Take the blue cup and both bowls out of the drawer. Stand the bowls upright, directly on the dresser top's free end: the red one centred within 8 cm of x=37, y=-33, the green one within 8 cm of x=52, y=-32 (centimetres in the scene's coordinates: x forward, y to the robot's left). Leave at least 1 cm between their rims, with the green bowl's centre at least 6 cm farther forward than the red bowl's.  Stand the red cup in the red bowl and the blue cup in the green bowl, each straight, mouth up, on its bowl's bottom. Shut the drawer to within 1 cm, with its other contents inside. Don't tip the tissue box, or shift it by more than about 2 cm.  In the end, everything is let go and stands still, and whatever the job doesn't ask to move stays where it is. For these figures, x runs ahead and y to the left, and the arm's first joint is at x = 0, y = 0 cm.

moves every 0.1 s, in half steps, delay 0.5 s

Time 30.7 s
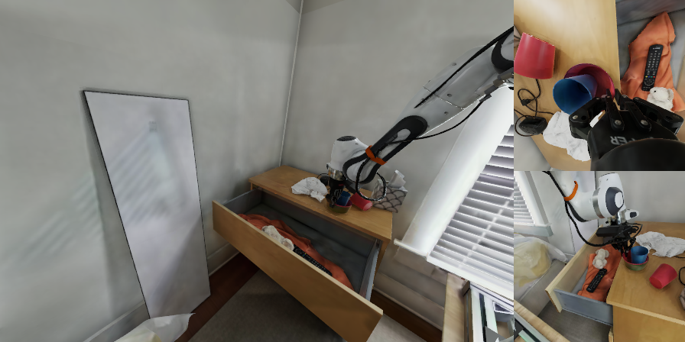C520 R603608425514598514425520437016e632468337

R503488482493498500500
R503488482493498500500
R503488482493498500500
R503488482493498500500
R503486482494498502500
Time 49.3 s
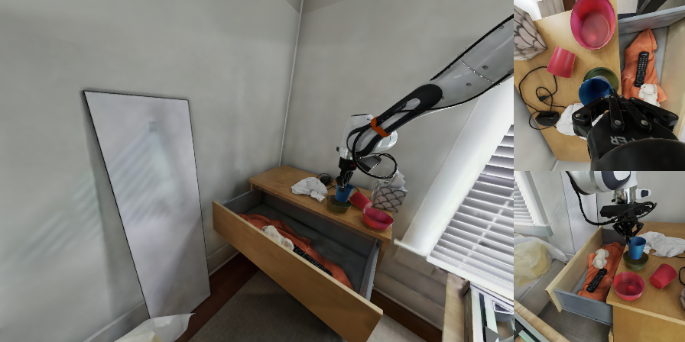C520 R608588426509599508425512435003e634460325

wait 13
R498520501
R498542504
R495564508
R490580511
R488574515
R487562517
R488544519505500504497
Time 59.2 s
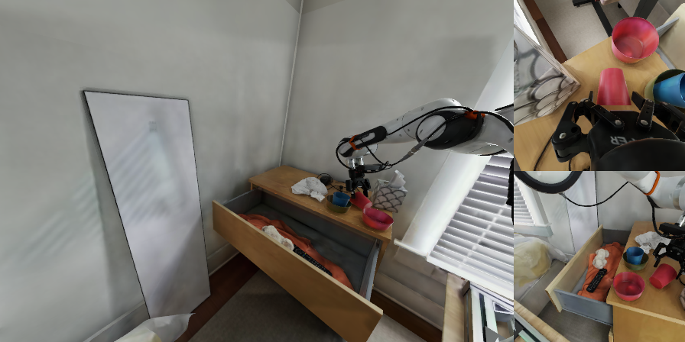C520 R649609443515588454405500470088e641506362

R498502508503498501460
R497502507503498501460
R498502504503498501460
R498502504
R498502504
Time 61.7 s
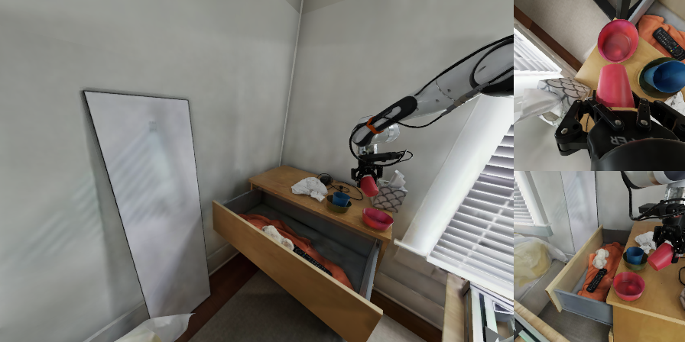C520 R649587439520596483403522506075e638472341

R498480437538534478490
R499480439538534478490
R498480442539532480490
R497480443541532479490
R498478444541532479490
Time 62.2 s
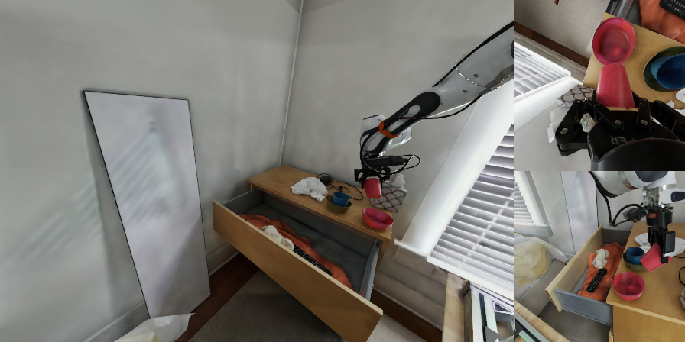C520 R650585431532595499411530533075e635462329

R498478444540532481490
R497478447540532481490
R501478445539532480490
R504476443538532478490
R505472445538534478490
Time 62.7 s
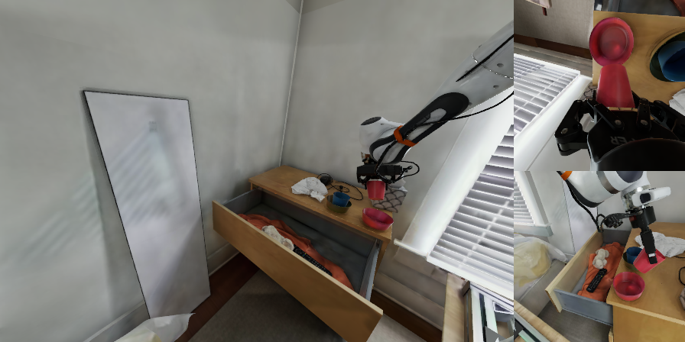C520 R650582425546588512426531559075e634457320

R505470445540534477490
R504468447539532475490
R504468447540532474490
R503468446540532474490
R504488457532522480490
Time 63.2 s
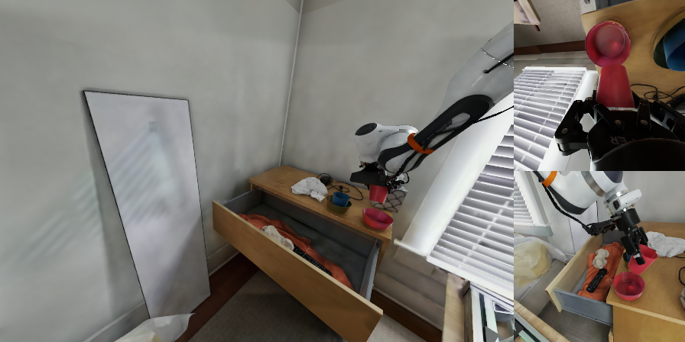C520 R649581418559578520444522580075e633455315

R504502469524514485490
R506514480516506488490
R506518487511504491490
R504518491508502490490
R502516492508500490490
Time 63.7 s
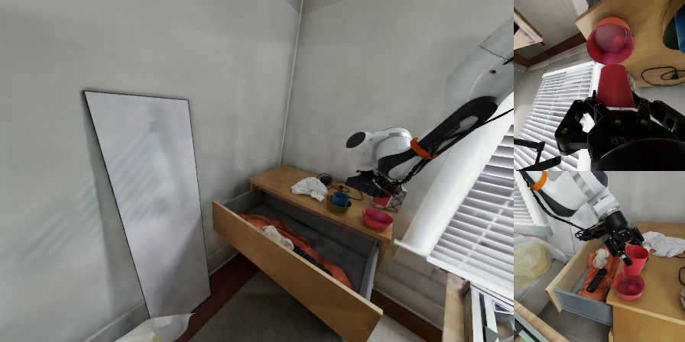C520 R650578410573565521465508593075e630455313

R501512494508500490490
R500512496506500491490
R500510496506500491490
R499504498506498491490
R498498501505498492490
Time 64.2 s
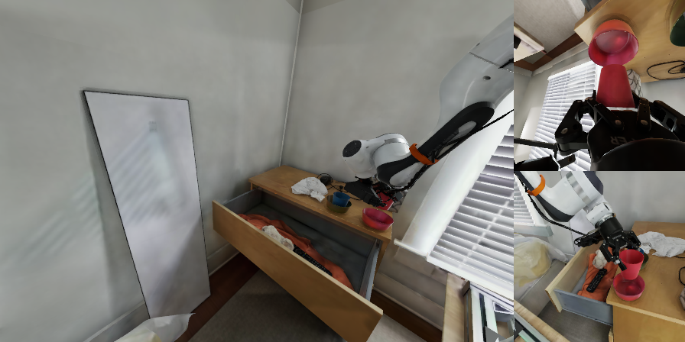C520 R650582407576562521472502596075e629455315

R498494501505496492490
R499492503505496492490
R499490503505496492490
R499490503505496492490
R498492501505496492490
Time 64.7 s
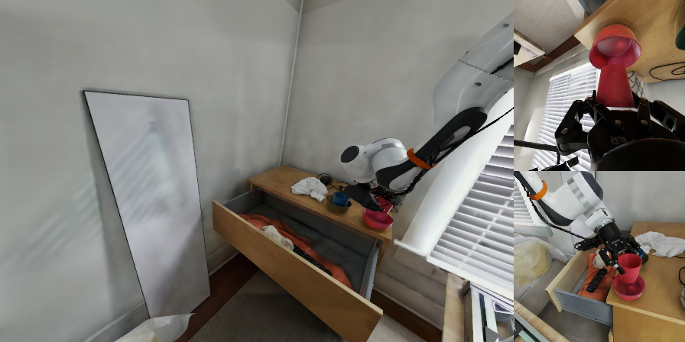C520 R651586406577560520474501596075e627457317

R498492501505496492490
R498492501505496492490
R498492501505496492490
R498492501503496493490
R499494498503498493490
R500494500501498494490
R500494500
R500494500
R500494500
R500494500
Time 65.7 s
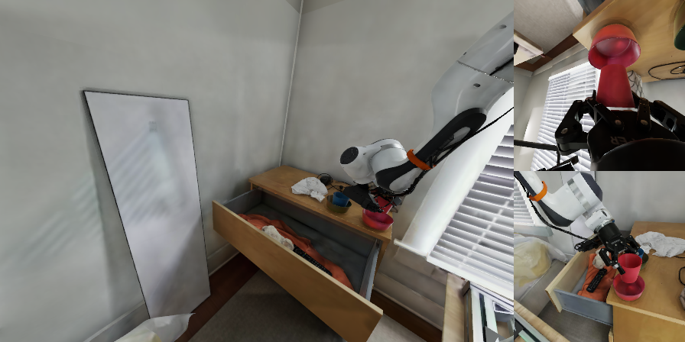C520 R650585406578559522473500596075e627457318

R500494500
hold
hold
hold
hold
R500530500
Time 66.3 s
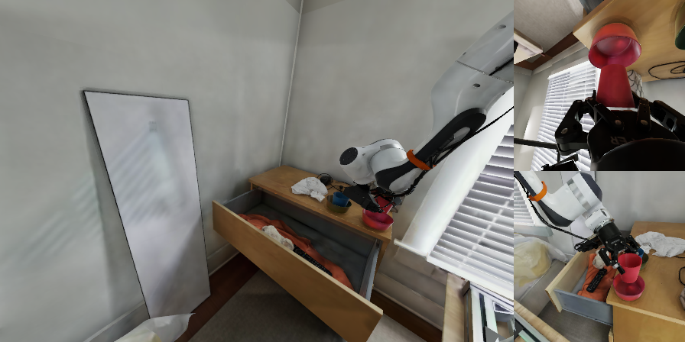C520 R650585406578558522472501596075e627457318

R501560502
R501560502
R499578506
R494588513
R494572516
R495560518
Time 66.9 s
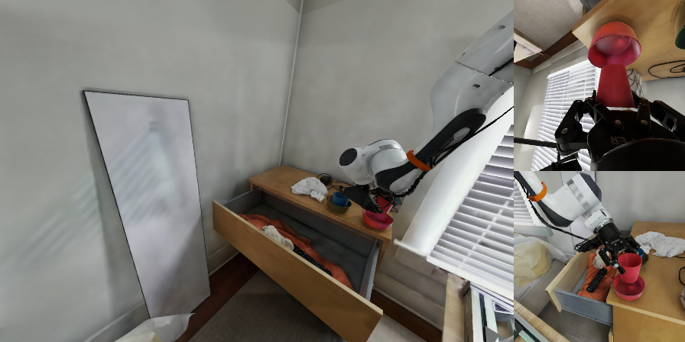C520 R651585406579557523472500596075e626458319

R495546518
R495534518502500506490
R495530515502500506490
R496526512502498506490
R496522512500498507490
